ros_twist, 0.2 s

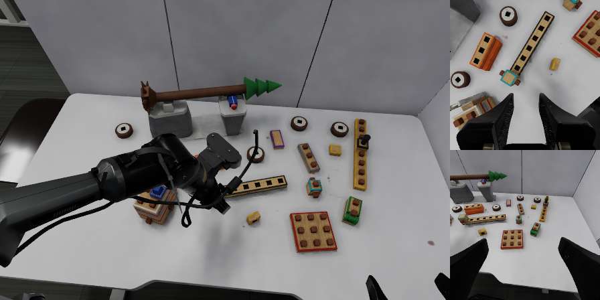R 118 -274 240, 90 13 -42, 13 -99 -2, 100. L 284 51 147, 27 -19 -95, -65 -76 -4, 36. Camera 13 -10 697, 57 6 -82, 11 -99 0

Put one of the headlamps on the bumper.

right_twist: {linear: {x: 0.000, y: 0.000, z: 0.000}, angular: {x: 0.00, y: 0.00, z: 0.00}}
right_gripper: {position: 0.100}
left_twist: {linear: {x: -0.012, y: -0.132, z: -0.046}, angular: {x: 0.07, y: 0.12, z: -0.44}}
left_gripper: {position: 0.035}
